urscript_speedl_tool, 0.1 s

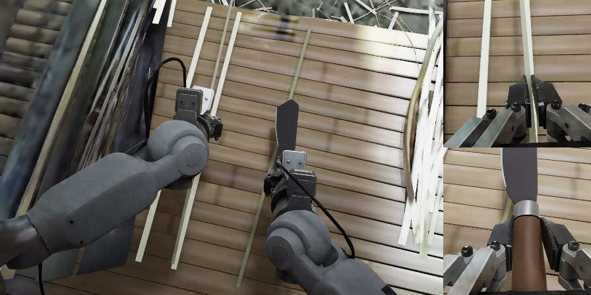R 128 1145 516, 7 71 71, 100 0 -9, 27. L -33 1153 627, 11 79 60, 98 0 -18, 5. Camera 1223, 0 90 44, 100 0 0

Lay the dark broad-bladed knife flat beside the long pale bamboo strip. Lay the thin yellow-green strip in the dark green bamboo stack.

speedl(in_tool([0.031, -0.057, 0.035, -0.18, 0.00, 0.13]), a=5) # right
rq_move(255) # right
speedl(in_tool([0.006, -0.064, 0.001, -0.06, -0.06, 0.02]), a=5) # left
rq_move(255) # left
